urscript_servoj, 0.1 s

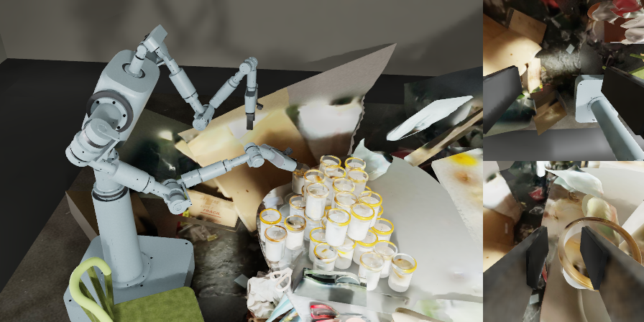R joints 166 -108 -108 -52 16 49 -19, 683 127 121, 63 52 -57, 64 -77 1, 36. L joints -147 -90 101 -114 -11 141 -17, 457 401 161, 0 -3 -100, -2 -100 3, 88. Camera 615 -1624 1325, -8 82 -56, 100 10 0
servoj([2.8908, -1.8932, -1.8843, -0.9149, 0.2850, 0.8482, -0.3280]) # right
rq_move(152) # right
servoj([-2.5613, -1.5718, 1.7613, -1.9968, -0.1881, 2.4678, -0.3005]) # left
rq_move(1) # left

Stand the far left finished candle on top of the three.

servoj([2.8895, -1.9032, -1.8702, -0.8896, 0.2754, 0.8273, -0.3413]) # right
rq_move(163) # right
